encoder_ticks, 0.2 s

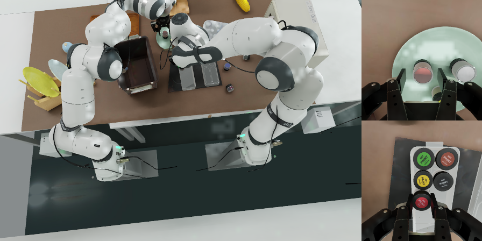R joints 24 9 17 -125 -5 132 42, 412 -50 53, 0 0 -100, 5 -100 0, 33. L joints -25 45 -16 -70 13 114 -42, 646 28 38, 0 0 -100, 8 -100 0, 56. Camera -209 7 1086, 28 -2 -96, -10 -99 -1
2316,2148,2241,631,1993,3555,2529,33,1764,2560,1870,1257,2193,3347,1568,56

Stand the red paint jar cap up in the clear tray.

2315,2145,2241,624,1995,3558,2528,47,1762,2566,1870,1266,2193,3344,1568,17
